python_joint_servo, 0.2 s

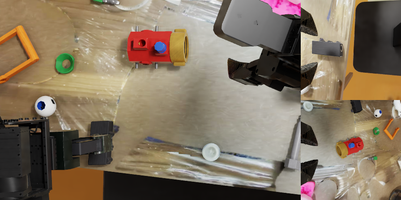R joints -87 -73 128 -131 -54 24 2, 283 -149 152, 18 53 -83, 94 -34 -1, 30. L joints -34 55 -97 -133 -71 3 -76, 145 116 73, 9 -2 -100, -4 100 -2, 57. Camera 146 -210 901, 8 25 -96, 2 -97 -25
right.servo_j([-1.520, -1.278, 2.231, -2.290, -0.941, 0.427, 0.027])
right.gripper.move(0.030)
left.servo_j([-0.595, 0.959, -1.700, -2.318, -1.240, 0.052, -1.334])
left.gripper.move(0.057)

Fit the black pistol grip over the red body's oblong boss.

right.gripper.move(0.031)
left.servo_j([-0.588, 0.930, -1.722, -2.291, -1.270, 0.036, -1.342])
left.gripper.move(0.056)
